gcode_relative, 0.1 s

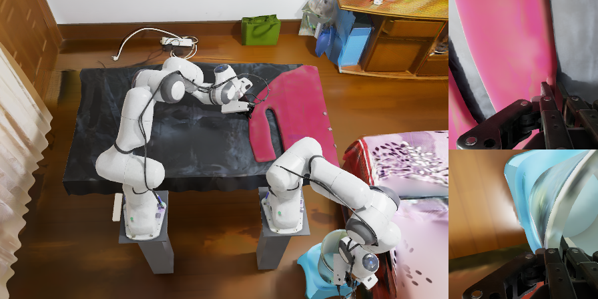R -266 -619 -273, 10 -1 -100, 98 -17 10, 5. L 480 -196 24, -11 -42 -90, 23 87 -44, 9. Camera -720 10 1599, 54 -4 -84, -5 -100 1

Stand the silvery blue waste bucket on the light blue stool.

T1 G91 G1 X0.0 Y0.0 Z0.0 A0.0 B0.0 C0.0 S0.0
T2 G91 G1 X0.0 Y0.0 Z0.0 A0.0 B0.0 C0.0 S0.0
